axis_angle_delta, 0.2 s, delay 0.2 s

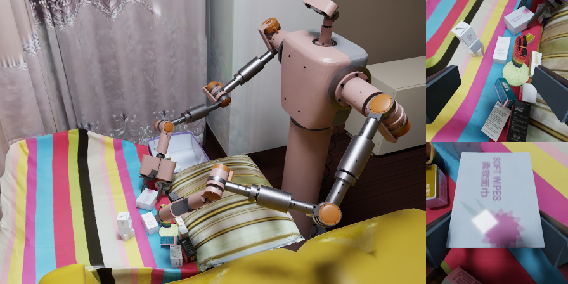R 700 -45 27, 42 49 -76, 77 -63 2, 65. L 685 224 166, 35 -60 -72, -92 -34 -16, 77. Camera 863 1184 1122, -28 -78 -56, -94 33 0

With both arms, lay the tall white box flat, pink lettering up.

right position: 0.0 0.0 -0.3; rotation: 0.10 0.99 0.12 0.5; gripper: 6.2
left rotation: -0.66 -0.09 -0.74 0.1; gripper: 7.8
